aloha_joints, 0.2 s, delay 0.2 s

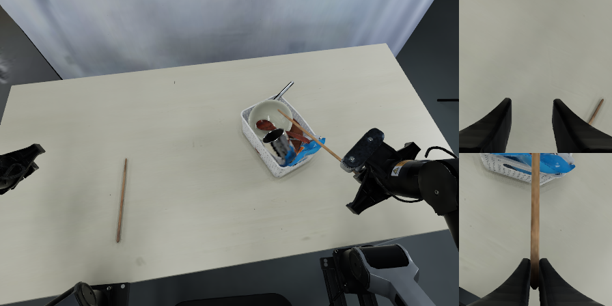R joints -2 45 -41 1 68 -40, 160 -301 212, 40 -2 -92, 55 -80 25, 6. L joints 29 75 -49 -13 44 3, 288 410 184, 48 10 -87, 49 -86 17, 30. Camera -8 -2 718, 46 -6 -89, -14 -99 0
[0.505, 1.317, -0.860, -0.232, 0.761, 0.049, 0.30, -0.029, 0.788, -0.707, 0.010, 1.181, -0.698, 0.06]

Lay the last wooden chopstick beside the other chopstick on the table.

[0.505, 1.317, -0.860, -0.232, 0.761, 0.049, 0.30, 0.627, 0.847, -0.671, -0.202, 1.145, 0.144, 0.00]
